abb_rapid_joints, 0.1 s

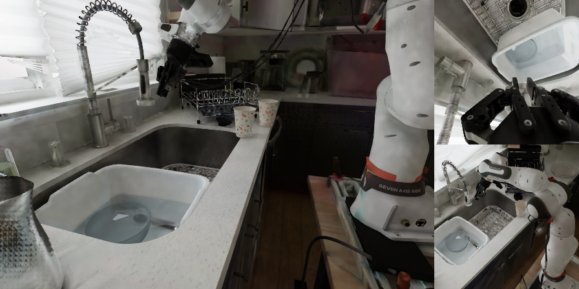R joints -4 10 -10 -104 39 119 -90, 658 -35 194, 27 47 -84, -85 52 2, 17. Camera 296 625 305, 25 -90 -37, -96 -26 0
MoveAbsJ [-4.2,9.5,-9.6,-103.5,38.8,118.5,-90.4], vmax, fine, tool0;
g_MoveTo 17.5;

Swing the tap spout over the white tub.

MoveAbsJ [-2.4,9.9,-8.0,-103.1,39.5,121.1,-88.8], vmax, fine, tool0;
g_MoveTo 17.0;
